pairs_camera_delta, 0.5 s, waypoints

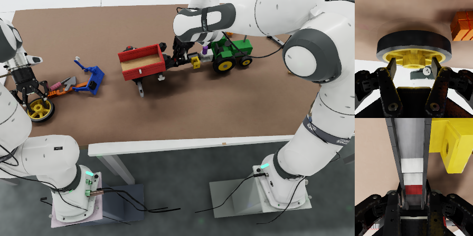R -9 -249 1066, -33 50 80, 25 87 -43, 33. L -575 -42 997, 28 93 25, 93 -33 18, 59. Camera 914, 0 -44 -90

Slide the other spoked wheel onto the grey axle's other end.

R: position x=+0 y=+0 z=+0 rotation rx=+0.1 ry=+0.0 rz=+0.0 grip=-33 | L: position x=+1 y=-1 z=-2 rotation rx=+0.4 ry=+0.0 rz=-0.2 grip=+1
